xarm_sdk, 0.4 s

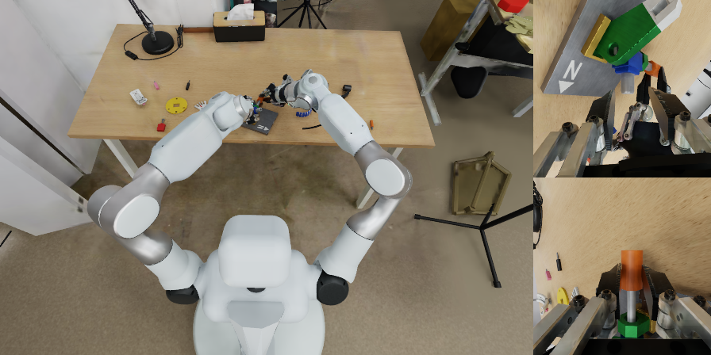R 677 -7 45, 52 55 -66, -25 -64 -73, 20. L 582 12 83, 66 -26 -70, 74 33 58, 33. Camera -131 -18 877, 48 -1 -88, 0 -100 1
right.set_servo_cartesian([676.7, -7.1, 45.1, -132.2, -10.9, -33.5])
right.set_gripper_position(170)
left.set_servo_cartesian([582.1, 12.0, 83.5, 140.4, 24.6, 95.0])
left.set_gripper_position(280)

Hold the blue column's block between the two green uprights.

right.set_servo_cartesian([661.9, -0.7, 44.9, -132.2, -10.9, -33.5])
right.set_gripper_position(67)
left.set_servo_cartesian([581.9, 12.3, 83.7, 140.4, 24.6, 95.0])
left.set_gripper_position(286)
